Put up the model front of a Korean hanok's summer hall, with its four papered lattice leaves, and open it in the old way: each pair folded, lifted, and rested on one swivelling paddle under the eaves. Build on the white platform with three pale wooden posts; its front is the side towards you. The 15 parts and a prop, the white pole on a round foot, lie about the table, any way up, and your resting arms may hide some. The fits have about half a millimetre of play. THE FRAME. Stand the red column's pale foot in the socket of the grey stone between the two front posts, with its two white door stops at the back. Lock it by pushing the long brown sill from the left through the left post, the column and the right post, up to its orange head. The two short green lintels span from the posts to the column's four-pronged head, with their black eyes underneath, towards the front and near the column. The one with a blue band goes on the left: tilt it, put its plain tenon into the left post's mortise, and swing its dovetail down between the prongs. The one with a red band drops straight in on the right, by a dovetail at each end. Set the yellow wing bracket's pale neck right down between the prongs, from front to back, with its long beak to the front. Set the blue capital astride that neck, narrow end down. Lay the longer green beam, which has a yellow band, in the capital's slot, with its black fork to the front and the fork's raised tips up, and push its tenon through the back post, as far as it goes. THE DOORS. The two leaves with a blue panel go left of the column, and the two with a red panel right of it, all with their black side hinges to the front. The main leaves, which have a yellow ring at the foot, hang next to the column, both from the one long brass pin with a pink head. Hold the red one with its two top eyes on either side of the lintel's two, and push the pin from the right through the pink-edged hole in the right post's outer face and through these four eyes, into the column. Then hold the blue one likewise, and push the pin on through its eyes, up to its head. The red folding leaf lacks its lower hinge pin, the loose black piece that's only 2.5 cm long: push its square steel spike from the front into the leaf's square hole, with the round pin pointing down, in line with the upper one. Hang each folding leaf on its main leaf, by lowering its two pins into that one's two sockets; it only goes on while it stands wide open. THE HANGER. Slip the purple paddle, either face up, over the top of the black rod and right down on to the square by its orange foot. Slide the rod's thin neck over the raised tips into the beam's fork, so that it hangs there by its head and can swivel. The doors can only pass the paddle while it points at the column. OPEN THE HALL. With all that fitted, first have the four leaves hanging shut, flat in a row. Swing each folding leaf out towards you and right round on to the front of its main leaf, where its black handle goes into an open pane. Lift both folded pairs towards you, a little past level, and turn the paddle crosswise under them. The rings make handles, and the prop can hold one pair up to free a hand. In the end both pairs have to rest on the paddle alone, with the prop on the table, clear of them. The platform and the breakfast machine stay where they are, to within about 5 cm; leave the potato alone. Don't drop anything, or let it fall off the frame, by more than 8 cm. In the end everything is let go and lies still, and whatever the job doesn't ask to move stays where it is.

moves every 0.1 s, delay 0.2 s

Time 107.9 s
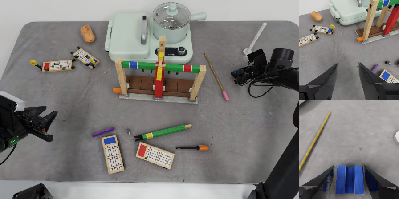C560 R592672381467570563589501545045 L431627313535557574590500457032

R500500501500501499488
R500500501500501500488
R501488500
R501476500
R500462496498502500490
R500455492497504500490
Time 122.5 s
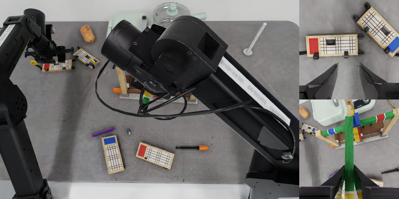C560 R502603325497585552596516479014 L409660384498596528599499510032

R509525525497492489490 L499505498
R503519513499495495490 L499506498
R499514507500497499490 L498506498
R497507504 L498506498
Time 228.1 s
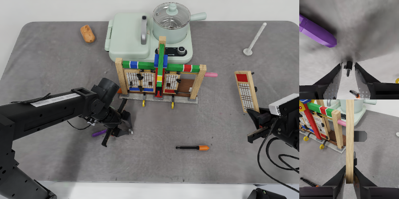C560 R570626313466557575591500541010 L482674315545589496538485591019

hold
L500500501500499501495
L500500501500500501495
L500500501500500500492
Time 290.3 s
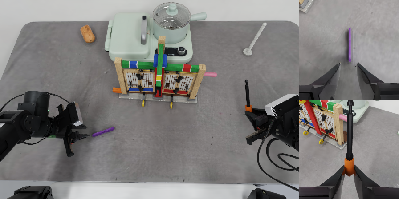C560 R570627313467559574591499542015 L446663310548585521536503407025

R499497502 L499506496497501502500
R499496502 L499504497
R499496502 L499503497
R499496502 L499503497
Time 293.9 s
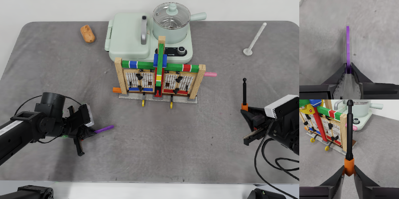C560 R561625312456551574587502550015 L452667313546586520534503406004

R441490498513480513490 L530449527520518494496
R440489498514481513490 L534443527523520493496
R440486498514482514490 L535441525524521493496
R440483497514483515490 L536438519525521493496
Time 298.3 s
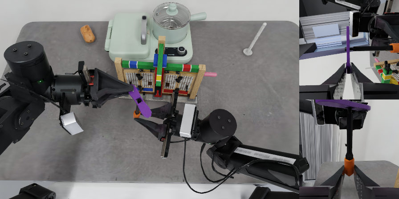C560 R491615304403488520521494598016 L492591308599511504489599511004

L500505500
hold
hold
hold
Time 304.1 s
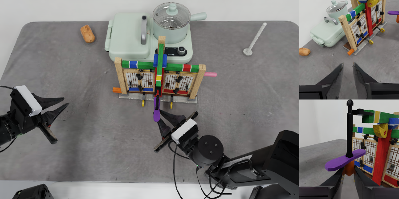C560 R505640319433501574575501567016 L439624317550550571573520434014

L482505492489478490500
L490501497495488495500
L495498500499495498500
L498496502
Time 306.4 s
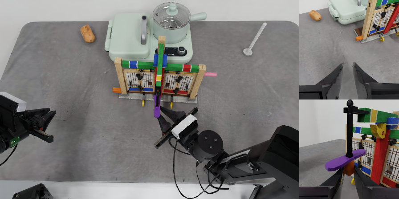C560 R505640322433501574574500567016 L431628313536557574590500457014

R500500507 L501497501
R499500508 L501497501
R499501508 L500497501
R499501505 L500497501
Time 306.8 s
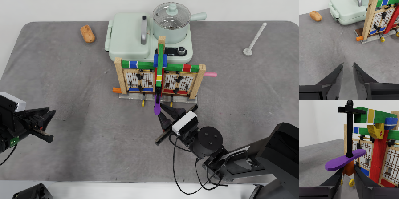C560 R505640324433500574574500567016 L431627313535557574590500457014

R500500502 L500497501
L500497500
L500497500
R500501500 L501498500
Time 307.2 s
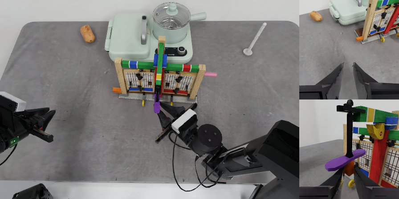C560 R505640326432501574574500568016 L431627313535557574590500457014

R500502499 L501498500
R500502499 L501498500
L501498501
L501498500
L501498500
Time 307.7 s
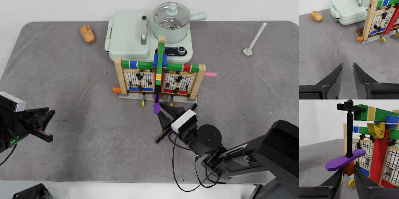C560 R505641325432501574574500568016 L431627313535557574590500457014

L501498500
L501498500
L501498501
L501498501
hold
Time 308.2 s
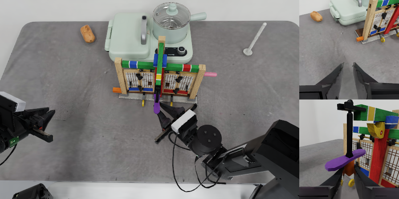C560 R505641325432501574574500568016 L431627313535557574590500457014

hold
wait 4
R500500500500500500514
R500500500500500500512
R500500500500500500509
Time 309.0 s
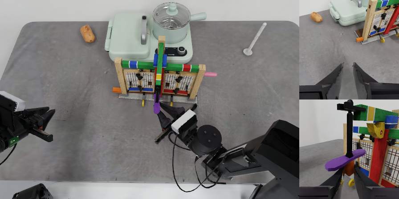C560 R505641325432501574574500568017 L431627314535557574590501457014

hold
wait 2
R507500492 L508503505497498493500
R514500484 L516506510494497486500
R519498479 L525514519490494476505
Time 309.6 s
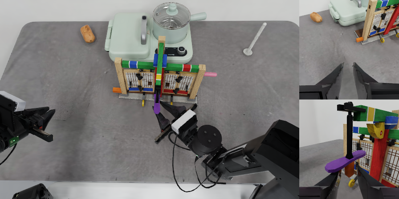C560 R506641324432501574574500568026 L433626314537556574590498456014

R521497479 L531520525487491469505
R527491484497502498500 L537523531485489464507
R533486490494504496500 L540521534485488461505
R546493495488507491500 L541519535486488460507
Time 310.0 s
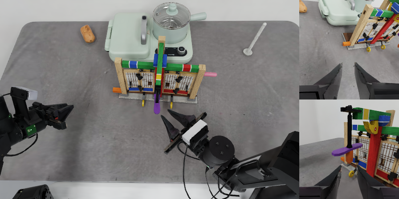C560 R513640317433501574574500567026 L443632320551553568586465463019

R555504497482508487500 L541516535486488460505
R560505497479508485500 L540514535486488460506
R560503495478507485500 L539512534486488459500
R559498492478506486500 L536509532488489462500
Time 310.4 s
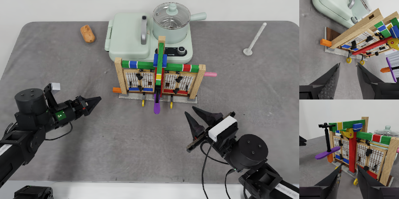C560 R535632317444517581583502556026 L463644333568537564556418488028

R558492489479506487500 L532507530490490465500
R552489489482505489500 L522504523493491475500
R547489490485503490500 L513501516496493483500
R534493492488501493500 L505499510499495491500
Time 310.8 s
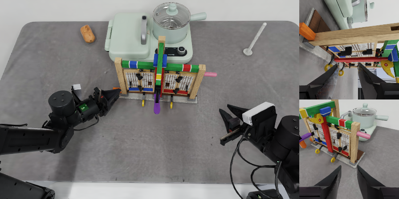C560 R559628316460545580590502543026 L476650342573519566518402508030

R524495493492500494500 L500501506499496496500
R510497495497498497500 L498501504500497498500
R502496497500497498500 L498503503
R497495498501497499500 L499504503499498500500
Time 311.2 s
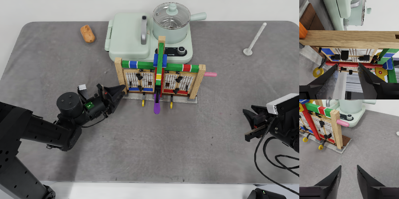C560 R570627314467557575592501539026 L479649345573513568509401509030

R498494499 L499504503499498500500
R498495499 L498505502
R498496499 L497504501
R498495500 L497503501
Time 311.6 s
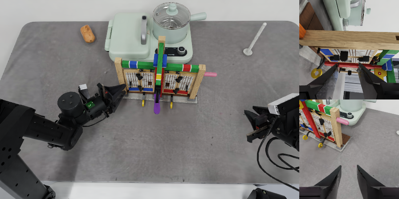C560 R570627313467559574591501541026 L479649345573512568507401510030

R499496500 L497503501
R499496500 L497503501
R499495500 L497503501
R499495500 L497503501
R499495499 L497503501
R499495499 L498503501
R499495500 L499502500
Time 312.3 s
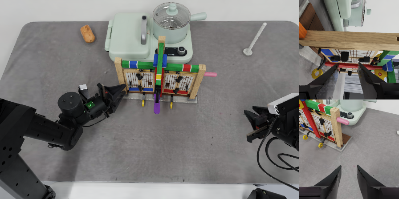C560 R570627314467559574591501541026 L479649345572512568507401510030

R498495500 L499502500
R498495500 L499502500
R499495500 L499502500
R499495500 L499502500
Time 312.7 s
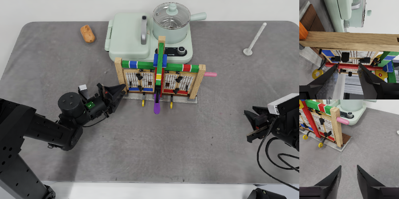C560 R570627313466559574591501541026 L479649346572513569507401511030

R499495500 L499502500
R499495500 L499502500
R499495500 L499502500
R499495500
R499496500
R499497500
R499498500
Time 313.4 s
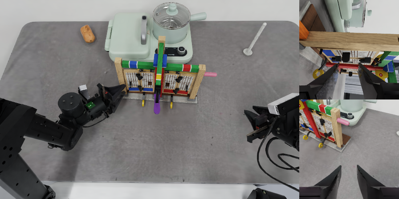C560 R570627313467558574591500541026 L479649345572513569508401511030

hold
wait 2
L505502505
L510505510
L513504513
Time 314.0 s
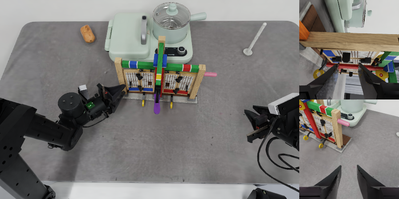C560 R570626313466558574591500541026 L479650346571513569508401511030

L513501513500501500500
L511500510
L509502507
L505502503499500500479
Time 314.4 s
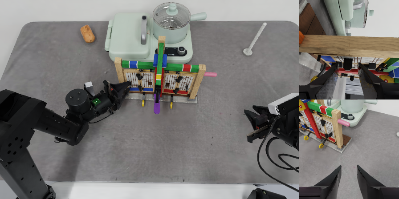C560 R569626313466558574591500542026 L483651351572513569508401510030

L503500502499500500479
L501500501500500500488
L501500501500500500493
L501500501500500500493
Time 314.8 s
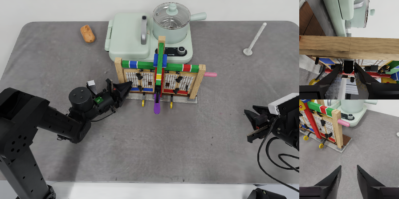C560 R569626313466558574591500542026 L484652351572513569508401510017

L501500501500500500493
L501500502500504500490
L501500503500508500490
L501500502499507500490
L501500500499503500490
hold
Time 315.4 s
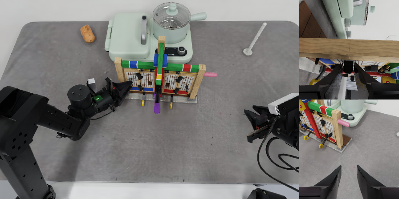C560 R569626313466558574591500542026 L484652352576513564509401509017

hold
L501500499499495500490
L502500497499490500490
L501500496499486499490
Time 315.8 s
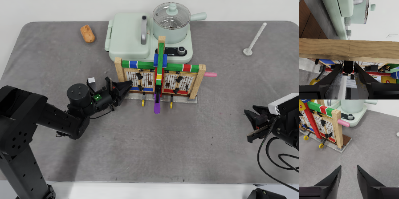C560 R569626313466558574591500542026 L484652352575513565509401510017

L501500496499485499490
L501500496499485499490
L501500497498486499490
L501500497498486499490
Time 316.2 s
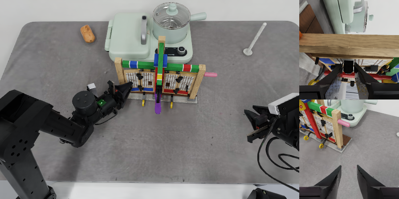C560 R569626313466558574591500542026 L484652350562513578508401511017

L501500496498486499490
L501500496499486498490
L501500496499486498490
L501500497499486498490
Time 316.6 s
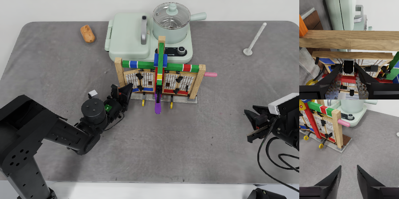C560 R569626313466558574591500542026 L485651349547514587506401513017

L501500497499485499490
L502500497499485499490
L502500497499485499490
L502500498499486498490
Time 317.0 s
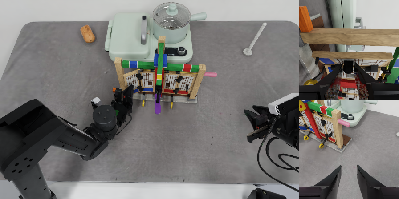C560 R569626313466558574591500542026 L485651348530514594504401514017

L502500498499486498490
L502500498499486498490
L502500497499486498490
L502500498499485498490
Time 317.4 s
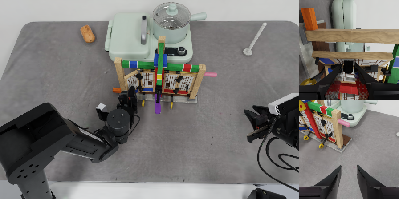C560 R569626313466558574591500542026 L486651347512515598502401515017

L503500498500485498490
L502500498500486498490
L502500498500486498490
L502500499500491498514
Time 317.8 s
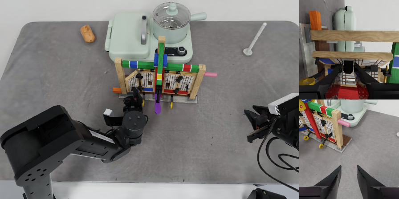C560 R569626313466558574591500542026 L487651346494515599499401515017

L501500499500496498511
L500500500500499499507
hold
hold
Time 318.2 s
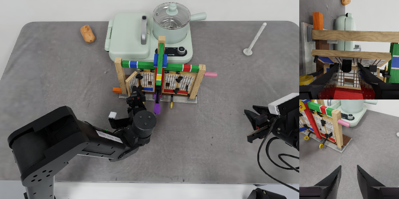C560 R569626313466558574591500542026 L487651345487514598497401514027

hold
L501500490
L503499481
L502497476499502500500
L499496477499503500500
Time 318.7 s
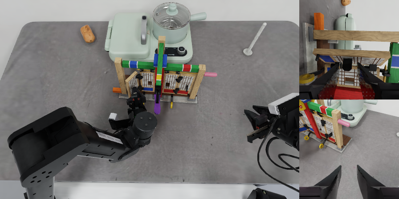C560 R569626313466558574591500542026 L488651342487515598497401514027

L492495488498511500491
L487495499497519501491
L486494506497524501488
L489493506498527502492
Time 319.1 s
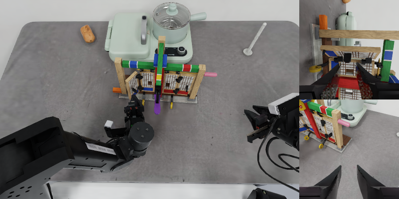C560 R569626313466558574591500542026 L485649337498517598499402517018

L490493505498528502491
L491493504498528502495
L491494503497528502492
L491496501497528503500
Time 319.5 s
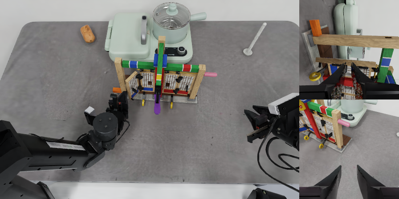C560 R569626313466558574591500542026 L478646340527521594505402520004

L498499505497524502500
L505502510498520502500
L514502512499512501500
L519503511501506500500
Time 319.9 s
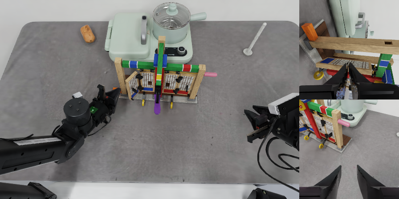C560 R569626313466558574591500542026 L475646344551526582513403522000

L522501498
L522496486
L524493484
L525495487
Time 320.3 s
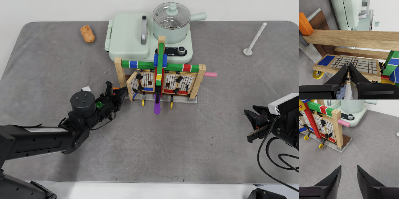C560 R569626313466558574591500542026 L482648344556527578516404522000

L527495495
L528495501
L526495509
L525497514
